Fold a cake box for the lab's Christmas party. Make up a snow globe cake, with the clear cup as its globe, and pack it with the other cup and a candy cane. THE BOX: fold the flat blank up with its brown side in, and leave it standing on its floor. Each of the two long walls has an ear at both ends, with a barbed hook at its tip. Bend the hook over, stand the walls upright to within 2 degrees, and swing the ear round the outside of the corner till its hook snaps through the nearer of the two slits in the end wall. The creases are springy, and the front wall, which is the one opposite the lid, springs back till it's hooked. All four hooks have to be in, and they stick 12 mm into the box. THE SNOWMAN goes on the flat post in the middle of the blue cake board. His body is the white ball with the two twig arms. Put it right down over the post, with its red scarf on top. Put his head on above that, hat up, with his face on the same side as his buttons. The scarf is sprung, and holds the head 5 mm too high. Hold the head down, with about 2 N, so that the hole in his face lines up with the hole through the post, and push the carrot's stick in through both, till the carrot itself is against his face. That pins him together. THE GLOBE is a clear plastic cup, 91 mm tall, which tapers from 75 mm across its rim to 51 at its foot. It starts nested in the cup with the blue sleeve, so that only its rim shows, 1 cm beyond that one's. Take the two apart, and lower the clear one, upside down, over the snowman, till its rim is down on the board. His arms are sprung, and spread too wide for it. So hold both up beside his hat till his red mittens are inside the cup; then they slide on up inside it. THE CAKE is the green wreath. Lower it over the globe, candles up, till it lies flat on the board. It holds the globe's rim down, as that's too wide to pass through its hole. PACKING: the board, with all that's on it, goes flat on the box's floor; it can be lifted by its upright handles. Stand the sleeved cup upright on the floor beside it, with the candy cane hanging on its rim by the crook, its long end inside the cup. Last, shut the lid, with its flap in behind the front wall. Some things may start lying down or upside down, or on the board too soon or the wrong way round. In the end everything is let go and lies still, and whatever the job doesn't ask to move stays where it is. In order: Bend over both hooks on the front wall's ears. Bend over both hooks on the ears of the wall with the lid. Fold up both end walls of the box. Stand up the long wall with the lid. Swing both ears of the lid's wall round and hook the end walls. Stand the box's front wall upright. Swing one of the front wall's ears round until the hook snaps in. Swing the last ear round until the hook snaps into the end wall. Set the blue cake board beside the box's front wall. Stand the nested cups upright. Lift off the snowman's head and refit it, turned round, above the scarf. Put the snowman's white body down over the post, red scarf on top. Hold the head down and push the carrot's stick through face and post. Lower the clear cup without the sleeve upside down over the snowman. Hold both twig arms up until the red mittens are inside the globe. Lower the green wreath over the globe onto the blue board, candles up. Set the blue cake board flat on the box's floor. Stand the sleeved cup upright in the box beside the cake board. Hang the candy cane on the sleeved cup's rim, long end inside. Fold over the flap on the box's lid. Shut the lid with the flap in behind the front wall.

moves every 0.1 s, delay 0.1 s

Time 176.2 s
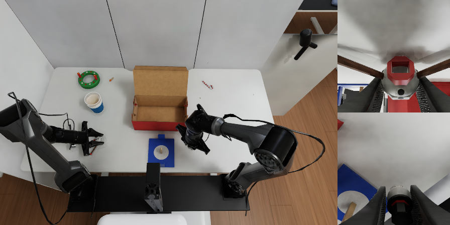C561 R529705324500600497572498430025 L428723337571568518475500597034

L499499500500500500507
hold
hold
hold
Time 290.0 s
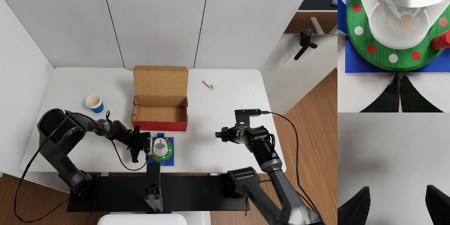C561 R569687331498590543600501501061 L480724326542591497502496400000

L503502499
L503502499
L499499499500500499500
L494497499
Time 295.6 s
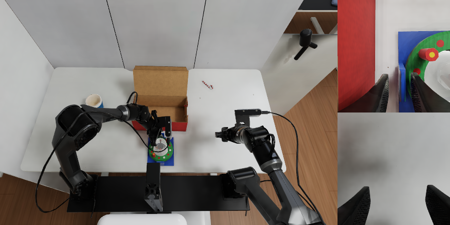C561 R569687331498590543600501501061 L497717342534594500502499400011

L501502499500500500489
L501502499500500500495
L501502499500500500495
L501502499500500500495
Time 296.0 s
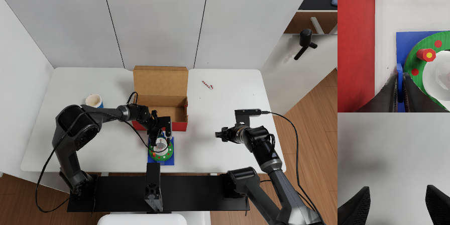C561 R569687331498590543600501501061 L497717342534594500501500400006

L501502499
L501502499
L501502499
L500502499
L500502499
L500502500
L500502499
hold
L500502500
L500502500
L500502499
L500502499
hold
L500484499
L500465499
L499449498
L500436500
L500433501
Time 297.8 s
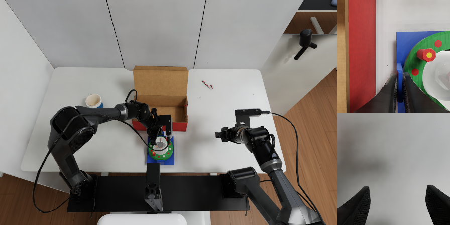C561 R569687331498590543600501501061 L497707342534594500501499400006

L499433500
L498435499
L497437498
L497449498
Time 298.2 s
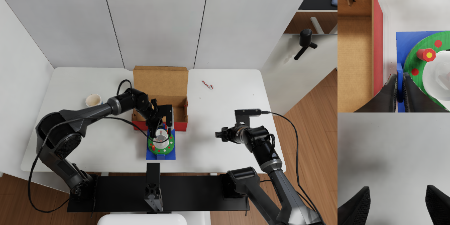C561 R569687331498590543600501501061 L498689342534594500501499400006

L497461498
L494475508500487499495
L492482518500473499495
L490486525501463498495
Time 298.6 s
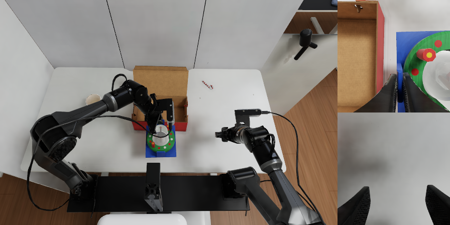C561 R569687331498590543600501501061 L497683342532595501511497401006

L490486530502458498495
L490487531502457497495
L489487531502456498495
L490487531502457497495
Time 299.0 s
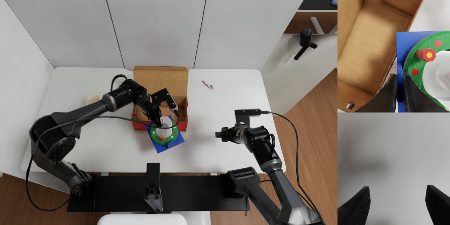C561 R569687331498590543600501501061 L493682350527595515554498416006

L491487532503457497495
L492488532503457497495
L493488532503457497495
L492488532502457498495
